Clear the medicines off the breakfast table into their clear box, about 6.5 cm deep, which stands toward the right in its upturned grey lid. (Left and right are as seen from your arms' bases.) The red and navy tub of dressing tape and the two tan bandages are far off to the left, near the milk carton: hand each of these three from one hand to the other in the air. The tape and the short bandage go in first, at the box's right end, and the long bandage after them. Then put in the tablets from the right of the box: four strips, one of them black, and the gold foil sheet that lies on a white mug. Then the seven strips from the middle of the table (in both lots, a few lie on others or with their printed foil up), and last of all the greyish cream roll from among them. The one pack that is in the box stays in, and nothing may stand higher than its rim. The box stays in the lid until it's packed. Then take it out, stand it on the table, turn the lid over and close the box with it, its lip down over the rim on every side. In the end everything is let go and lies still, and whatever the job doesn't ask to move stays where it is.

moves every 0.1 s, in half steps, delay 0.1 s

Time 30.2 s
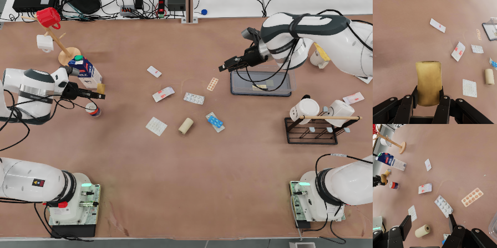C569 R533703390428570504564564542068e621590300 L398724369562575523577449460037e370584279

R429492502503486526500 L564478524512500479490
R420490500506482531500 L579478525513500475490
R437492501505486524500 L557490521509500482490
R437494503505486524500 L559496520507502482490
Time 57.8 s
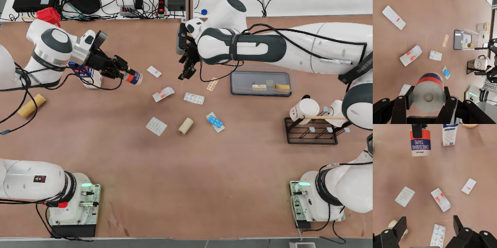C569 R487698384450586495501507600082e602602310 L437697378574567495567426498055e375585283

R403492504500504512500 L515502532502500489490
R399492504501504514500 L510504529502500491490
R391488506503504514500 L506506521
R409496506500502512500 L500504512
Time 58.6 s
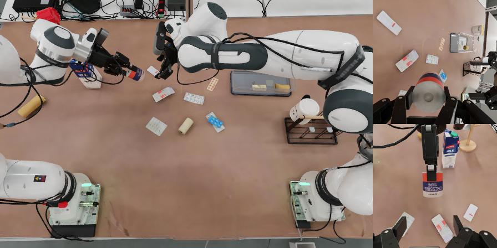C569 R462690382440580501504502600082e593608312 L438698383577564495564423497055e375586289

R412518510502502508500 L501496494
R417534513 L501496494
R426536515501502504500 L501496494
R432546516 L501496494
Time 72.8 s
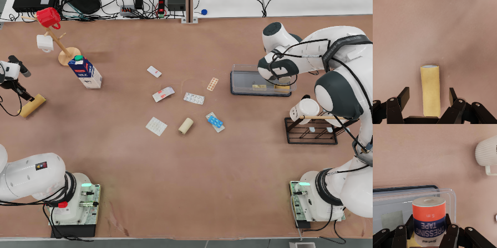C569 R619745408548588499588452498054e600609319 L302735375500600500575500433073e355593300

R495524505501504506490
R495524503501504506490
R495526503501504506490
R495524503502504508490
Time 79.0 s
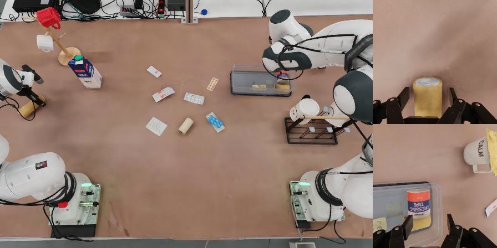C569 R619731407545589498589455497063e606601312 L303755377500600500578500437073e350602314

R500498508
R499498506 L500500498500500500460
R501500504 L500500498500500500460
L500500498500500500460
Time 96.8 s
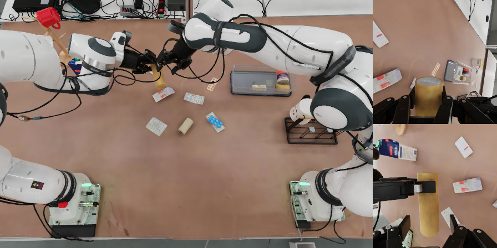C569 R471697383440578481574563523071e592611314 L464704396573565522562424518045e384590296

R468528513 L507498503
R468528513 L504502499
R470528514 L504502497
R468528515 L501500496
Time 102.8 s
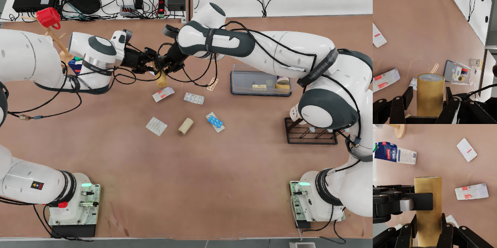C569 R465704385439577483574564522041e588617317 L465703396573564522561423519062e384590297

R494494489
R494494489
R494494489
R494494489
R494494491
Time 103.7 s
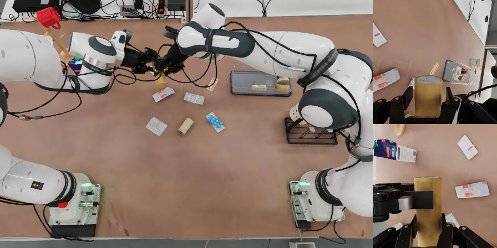C569 R464704383439577481574564523041e588617317 L465703396573564522562423519063e384590296

R546528517502498498490 L466470493
R570544522504496497490 L449456488
R564542515 L450462484
R576534511507492493490 L442458477
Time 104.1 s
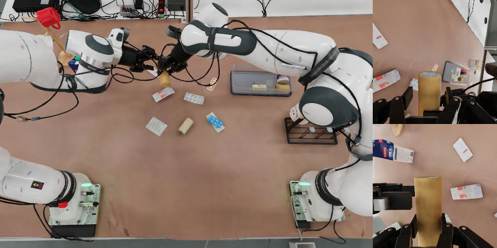C569 R469707387440578481574563525041e589617319 L462700397573564523562423519063e383589294

R583522507512488489490 L439456472
R593516505516484487490 L436454468
R608512508521480481490 L430448467
R616512509524478479490 L426444466
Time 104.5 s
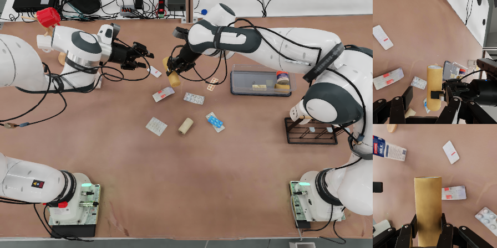C569 R479711390443580482574559533041e592615319 L455693395573564523562423519063e380586286

R610510508522480479490 L430448467
R612510508522478477490 L449464472
R614512507524476477490 L469480478
R606512509522478479490 L486496482
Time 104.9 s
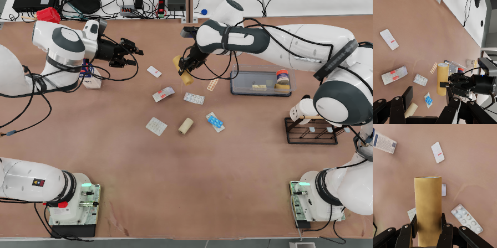C569 R492713392453587486574548547041e595610317 L446686392573564524561423519063e377584278

R608512510524478479490 L493502487
R611512512524478479490 L494504491
R604510511525480481490 L494502493
R605508513527480480490 L495502495
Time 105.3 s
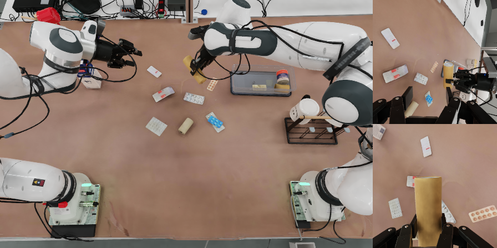C569 R506714395463592490571536561041e599606315 L446685391573564523562423519063e377584276

R608508517527478480490 L493500497
R601508514527480480490 L496500499
R603506516527478482490
R606506517529478482490
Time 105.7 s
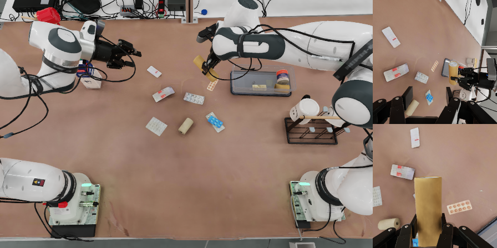C569 R518716397471596495567524571041e602603312 L445686391573564522561423519063e377584276

R601506514527480482490
R603504514527478482490
R605504513527476482490
R597502513525478483490
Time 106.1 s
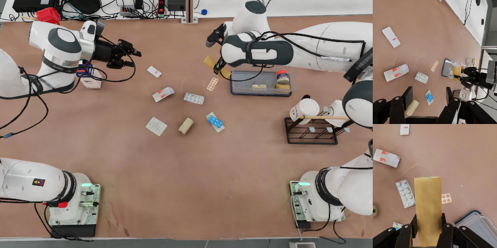C569 R533718400480598505559508581041e605599309 L445686391573564522561423519063e377584276

R599502514527478482490
R601500516527476482490
R595500513525478485490
R597498513525478485490
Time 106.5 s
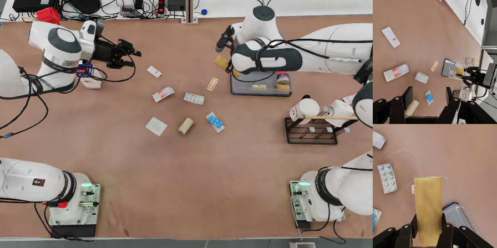C569 R546719404488598514549493587041e609596306 L445686391573564522561423519063e377584276

R599498512527476484490
R592496510525476485490
R594498509525476485490
R594496509527474484490
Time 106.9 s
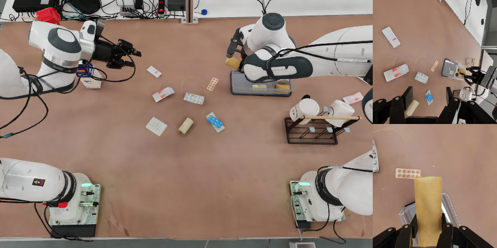C569 R560721407495597524538479590041e612594304 L445686391573564522561423519063e377584276

R588496509526476487490
R589496508526476487490
R589496506526476487490
R574494503522480489490
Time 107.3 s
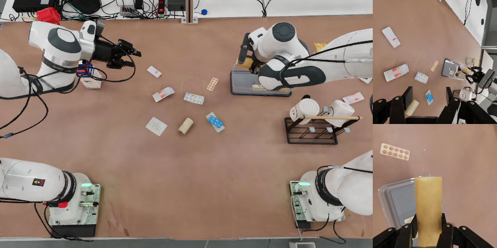C569 R574722411500593536523465591041e615593303 L445686391573564522561423519063e377584276

R572496502522480489490
R572498502522480489490
R548496496517484494490
R538514494514488497490
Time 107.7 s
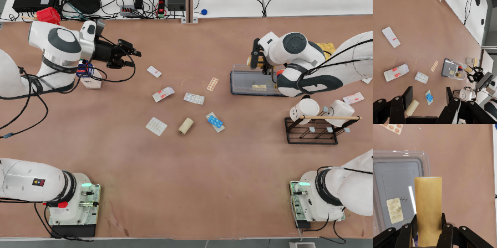C569 R588723414504589546509454588041e618592303 L445686391573564522561423519063e377584276

R527530494512488498490
R513548495508492500490
R501566496505496503490
R491574498
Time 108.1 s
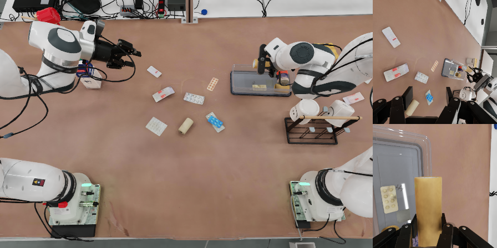C569 R594725413505586551503449586041e618592304 L445686391573564522561423519063e377584276

R484572503
R484568511
R485562515
R487544515
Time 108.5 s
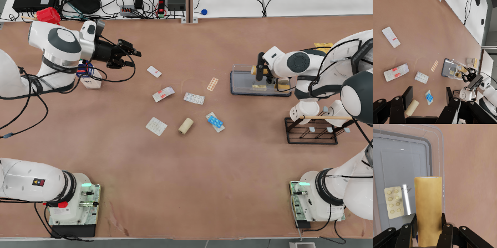C569 R595736411504586550504450586041e606599309 L445686391573564522561423519063e377584276

R493538514
R498530511
R500522510
R506512509
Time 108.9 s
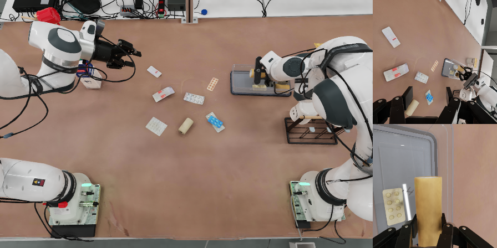C569 R595743412504586550502449586041e596606312 L445686390573564522561423519063e377584276

R508504509
R508498509
R504494507
R503494505
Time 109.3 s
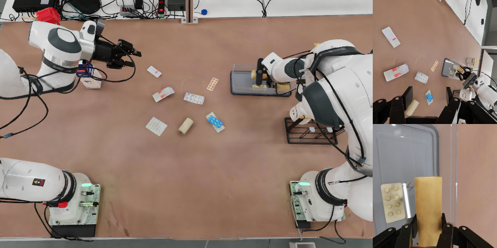C569 R598745412504586550502449586041e592609313 L445686390573564522561423519063e377584276

R505496503
R507496503
R504496501e489506498
Re491504496
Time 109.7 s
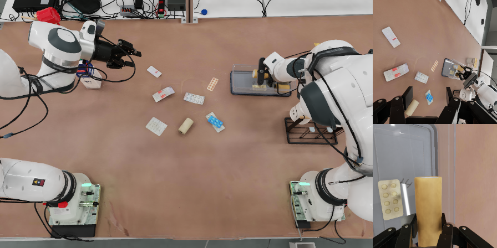C569 R599745413504586551502449586041e592610313 L445686390573564522561423519063e377584276

R497496496
R496496493
R496498493
R496498493
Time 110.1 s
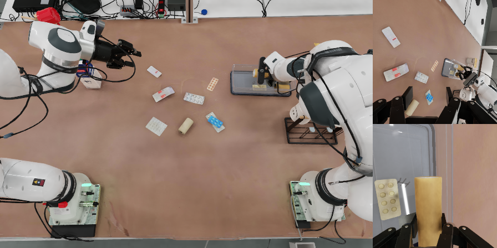C569 R600745414504586551503448586041e591611313 L445686390573564522561423519063e377584276

R496498493
R499498494
R500496498
hold
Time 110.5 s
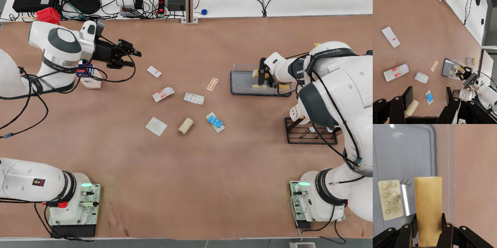C569 R599745413503586551503448586041e591611313 L445686390573564522561423519063e377584276

hold
hold
hold
hold
R500500500500500500514
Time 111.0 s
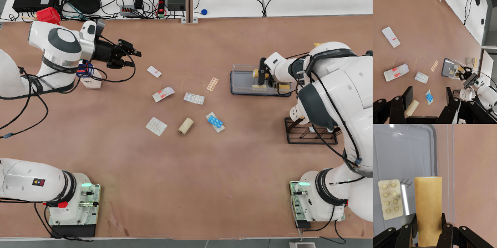C569 R599745413503586552503448586041e590611313 L445686390573564522561423519063e377584276

R500500500500500500512
R500500500500500500512
R500500500500500500507
hold
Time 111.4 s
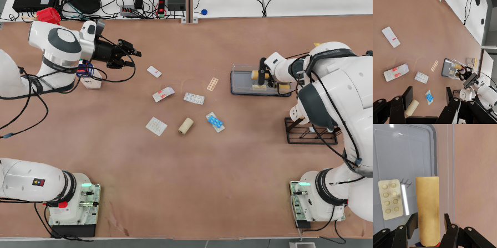C569 R599745413503586552503448586053e590611313 L445686390573564522561423519063e377584276

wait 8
R500496500
R500490500
R498484500
R498478500
R498476500
R500474500
R501476506
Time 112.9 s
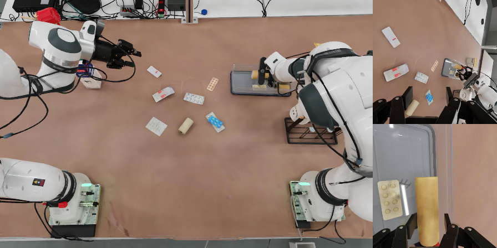C569 R599744413503585552503448585053e591610313 L445686390573564522561423519063e377584276

R502480510
R501484516
R501486522
R500482520
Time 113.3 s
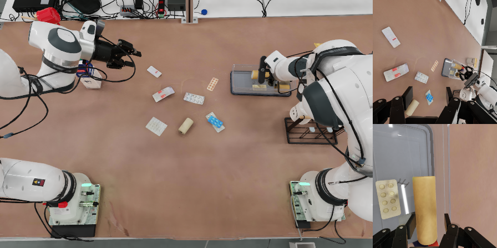C569 R599743414503585552504448585053e593609313 L445686390573564522561423519063e377584276

R499476516
R501488504492498500500
R500480498486500501500
R500500500500500500500
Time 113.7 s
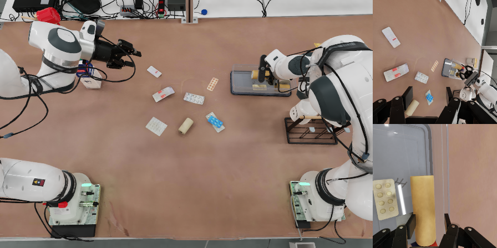C569 R600744415503586551504449586053e596608315 L445686391573564522561423519063e377584276

hold
hold
hold
hold
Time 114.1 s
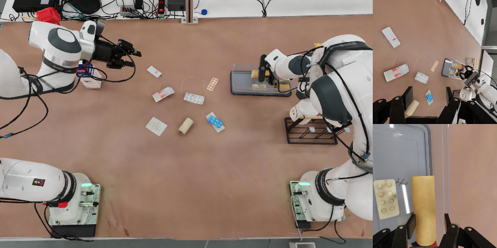C569 R600744415503586551504449586053e597608315 L445686391573564522561423519063e377584276

hold
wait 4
R500486500
R500474498
R499462496
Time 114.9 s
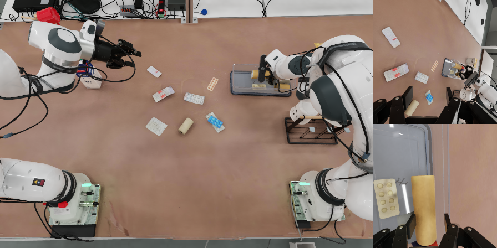C569 R600744415503586551504449586053e597607315 L445686390573564522561423519063e377584276

R499450494
R496442491
R499438486496498503500
R505434483489498504500e646426476
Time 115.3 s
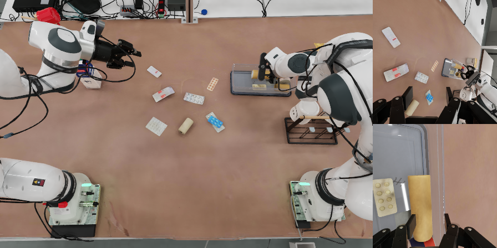C569 R600740416505586551504449586053e602604313 L445686390573564522561423519063e377584276

R510430482485498505500
R516424480479498506500
R522420477475496505500
R523422475470496504500
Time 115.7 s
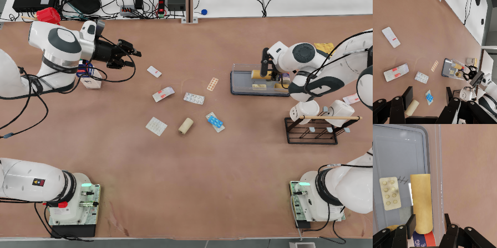C569 R601735414504590543505457590053e618596312 L445686390573564522561423519063e377584276

R521430475470498504500
R518434478470498502500
R516436487470498502500
R515436495470500502500
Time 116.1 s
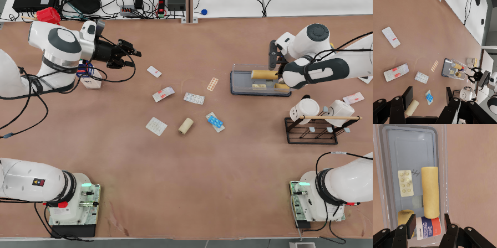C569 R605729409502597526505474596053e627592305 L445686390573564522561423519063e377584276

R516434501470500502500
R512446510480500502500
R505456515490500502500
R501468516
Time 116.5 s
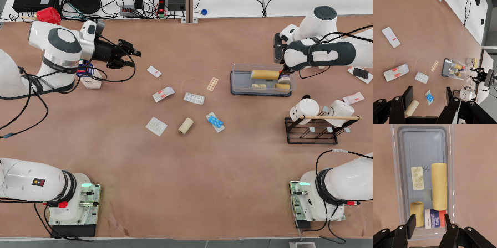C569 R607723406501599511505489599053e628590303 L445686390573564522561423519063e377584276

R498474513
R498476513
R499476515
R501478514
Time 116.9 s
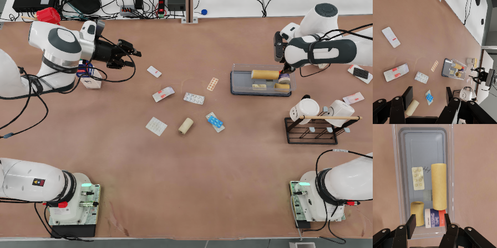C569 R607722407500600510505490599053e628590303 L445686390573564522561423519063e377584276

R502482510
R503488504
R502494500
hold
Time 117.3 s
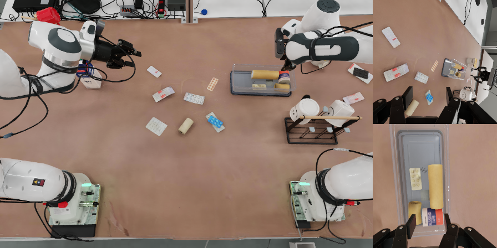C569 R607720409500599510505490599053e629590303 L445686391573564522561423519063e377584276

hold
hold
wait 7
R531502500500514498536
R562500504500528500536
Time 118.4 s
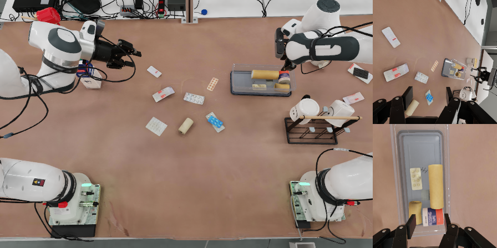C569 R607720408500599510505490599053e629590303 L445686391573564522561423519063e377584276

R566500505500530500535
R583498507500536500522
R587498507500540502510
R572496504500534502500
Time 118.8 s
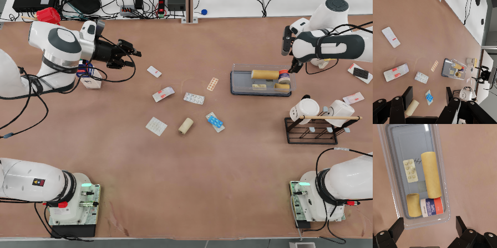C569 R617720409501600510519490598089e631590303 L445686391573564522561423519063e377584276

R576498503498536502500
R578500504498540502500
R564500503499536504500
R569502506499538504500
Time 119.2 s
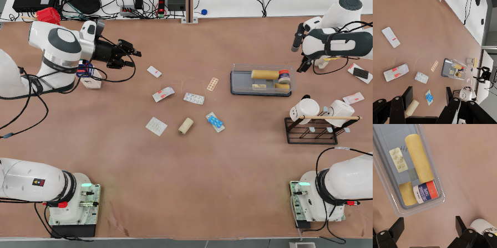C569 R629720410503600509536491593088e633590303 L445686391573564522561423519063e377584276

R573506509499542504500
R561506510499538504500
R568512513499540506500
R573516516499542506500
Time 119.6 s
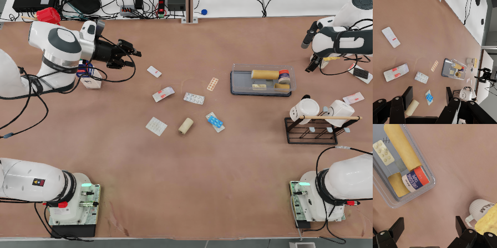C569 R641720409504600508552491585088e635590304 L445686391573564522561423519063e377584276

R561518518499536506500
R570522522499538504500
R575526527499542506500
R563524530499538504500
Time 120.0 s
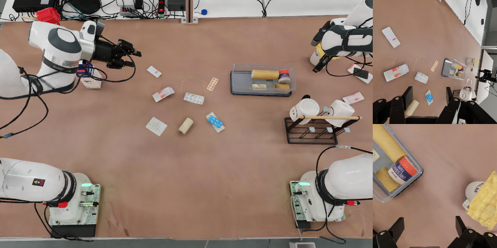C569 R651721408504600507566492574088e637591304 L445686391573564522561423519063e377584276

R572528532499540504500
R576530533497542505500
R566526531499536504500
R574528532499538504500
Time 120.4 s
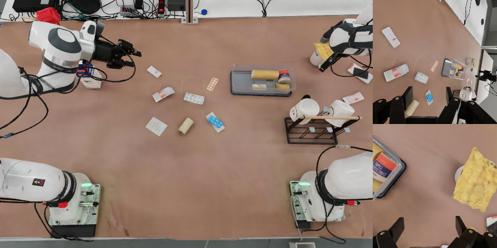C569 R662723409504600506579493561088e639592308 L445686391573564522561423519063e377584276

R580528531499542504500
R567526529499536504500
R576526531499540504500
R580528533499542504500
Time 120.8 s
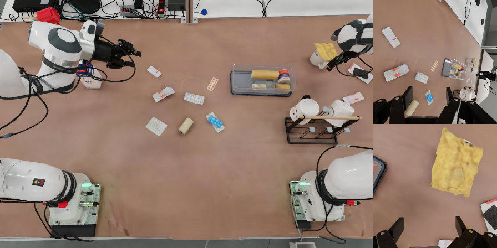C569 R673726410504600505588494546088e641594312 L445686391573564522561423519063e377584276

R570526531499536504500
R578528531499538504500
R582530532499542504500
R572528530499536504500
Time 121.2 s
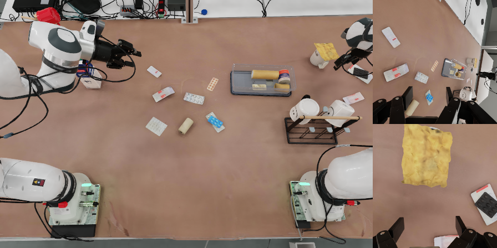C569 R684728411503600504595496530088e644597316 L445686391573564522561423519063e377584276

R578528531498538502500
R584530532498542502500
R572528530498536502500
R580530531499538504500
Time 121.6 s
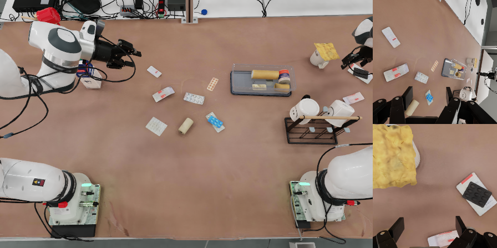C569 R693730412503600503599496514088e646600319 L445686391573564522561423519063e377584276

R586532531499542504500
R576528531498536502500
R580530531498536502500
R574530532498536502500
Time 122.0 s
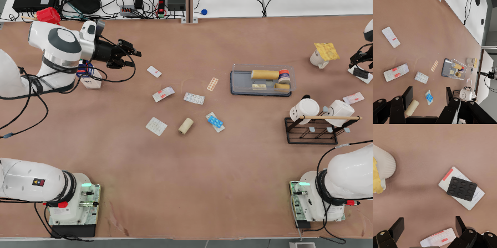C569 R706732413502600501600498494088e651605324 L445686391573564522561423519063e377584276

R572528532498536502500
R555524530500526502500
R549524529500522502500
R541522528500520502500
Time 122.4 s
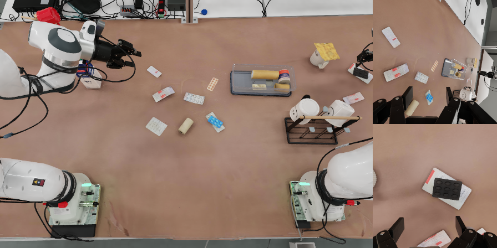C569 R714734414501600500598499480088e654609328 L445686391573564522561423519063e377584276

R538520525500520502500
R536520525500518500500
R533520524500516500500
R529520523500514500500e519534523
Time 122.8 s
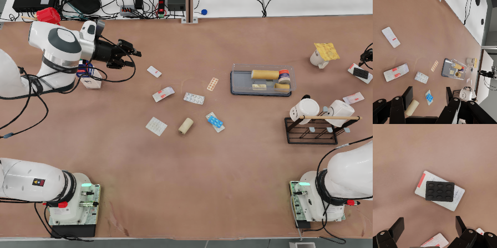C569 R719735414501600500596499471088e656611329 L445686391573564522561423519063e377584276

R529518523500512502500
R527518523500512502500
R525518521500512502500
R517518523500508502500
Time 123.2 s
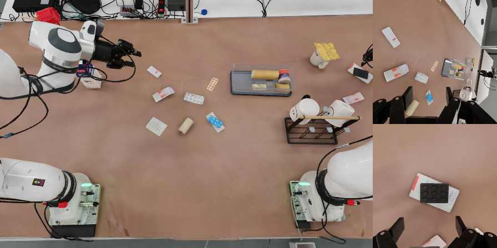C569 R723736414501600500594499467088e657613330 L445686391573564522561423519063e377584276

R511518522500506502500
R505518524
R503516524
R502516522
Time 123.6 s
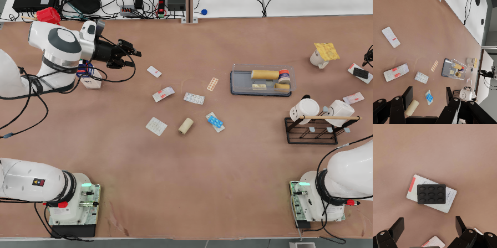C569 R724736415501600500594499465088e658614331 L445686391573564522561423519063e377584276

R504516522
R504514520
R505512513
R504506507
